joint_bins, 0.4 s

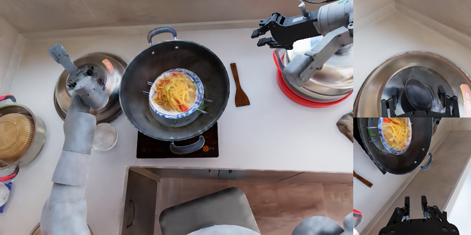R joints 124 82 -98 -95 24 -28 71, 452 -294 381, 51 55 -66, 47 47 75, 21. L joints -62 17 54 -57 -83 25 61, 719 242 128, 75 34 -57, 41 -91 0, 70. Camera 146 -56 874, 36 1 -93, -31 -94 -13

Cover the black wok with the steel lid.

128 128 128 128 128 128 128 77 128 128 128 130 128 128 126 240
